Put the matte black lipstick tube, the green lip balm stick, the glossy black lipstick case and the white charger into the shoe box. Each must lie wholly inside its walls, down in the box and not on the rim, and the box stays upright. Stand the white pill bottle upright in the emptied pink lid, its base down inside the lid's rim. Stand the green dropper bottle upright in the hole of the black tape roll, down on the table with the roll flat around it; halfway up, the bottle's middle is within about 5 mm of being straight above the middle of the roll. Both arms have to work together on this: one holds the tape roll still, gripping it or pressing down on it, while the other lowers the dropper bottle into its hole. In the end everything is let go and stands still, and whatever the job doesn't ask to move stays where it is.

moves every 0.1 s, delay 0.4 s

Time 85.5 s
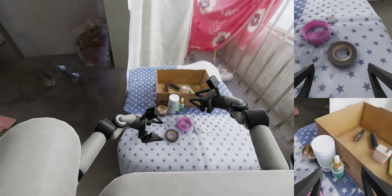C545 R551617370430539560565498576054e583602251 L517637338589545496495501400081e438596257

R498503498
R498503498
R498504498
R498504498
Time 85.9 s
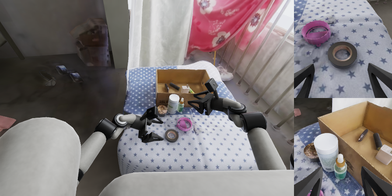C545 R550619370429538560564498577054e582603250 L517637338589545496494501400081e438596257

R498504498
R499503499
hold
hold
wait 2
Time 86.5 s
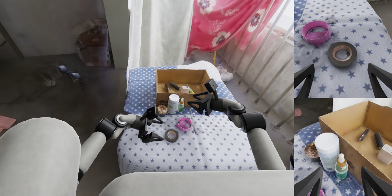C545 R550620369429538559564499577054e582603250 L517637338589545496494501400081e438596257

R499506502501500500473 L505505499500500501493
R498511504501500500473 L511510498500500501493
R497514505500500500484 L515510499
R498511507 L514509501
R496510509 L515508503
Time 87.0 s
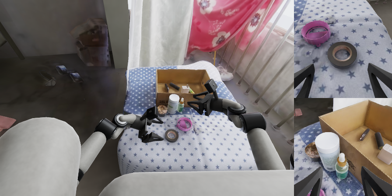C545 R549620369428537559563499578042e582603250 L517638337589546495494501400078e439596257

R494507512 L515508502
R497503509 L509505502
R497502508 L508504503
R497502508 L508505503
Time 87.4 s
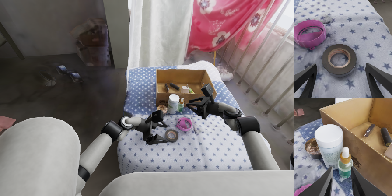C545 R547627370427538557562502578025e581603251 L523642336589546494493500400074e442598258

R495502509 L510505501
R498500507 L506503502
R499500507 L502502503
R498501507 L500501503
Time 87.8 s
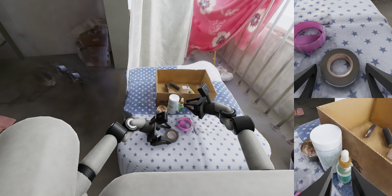C545 R544629372427537557562501578025e579603253 L527644336589546494493500400074e444599259

R497502508 L500500503
R497502508 L500501503
R499501507
R500499505
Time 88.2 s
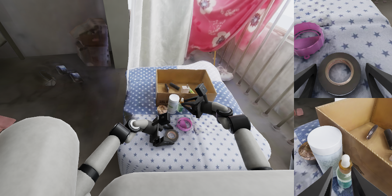C545 R542630373427537557562501578025e579603255 L529644336589546494493500400074e446599259

R502499503
R502499503
R502499503
R502499503
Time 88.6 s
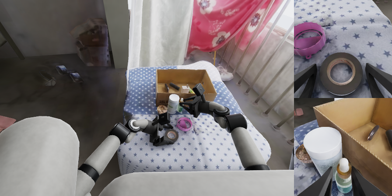C545 R541630375427537557562501578025e578603256 L529644336589546495494501400074e446599259

R501499502
hold
hold
hold
R500501500501500500495 L499501500500500500495
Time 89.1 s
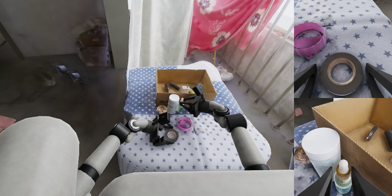C545 R541630375428537558563501578025e578603256 L529644337589546495494501400074e446599259

R500501500501500500495 L499501500500500500495
R500501500500500500490 L499501500500500500490
R500502500500500500490 L500501500500500500490
R500502500500500500490 L500501500500500500490
R500502500500500500495 L500501500500500500490
